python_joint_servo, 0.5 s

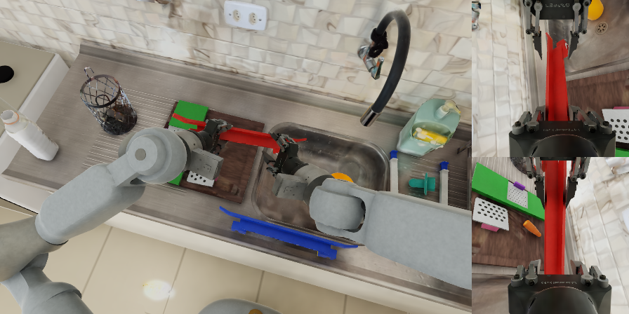R joints 58 76 -99 109 82 -21 17, 545 121 309, 63 52 -58, 72 -10 69, 52. L joints 14 -22 7 -121 12 35 72, 532 221 336, 65 -24 -72, -72 10 -68, 38. Camera 173 102 1025, 40 11 -91, 27 -96 0
right.servo_j([1.019, 1.319, -1.734, 1.905, 1.427, -0.367, 0.305])
right.gripper.move(0.052)
left.servo_j([0.237, -0.390, 0.119, -2.104, 0.215, 0.614, 1.262])
left.gripper.move(0.038)

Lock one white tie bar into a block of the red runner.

right.servo_j([0.958, 1.335, -1.713, 1.854, 1.392, -0.384, 0.302])
left.gripper.move(0.000)
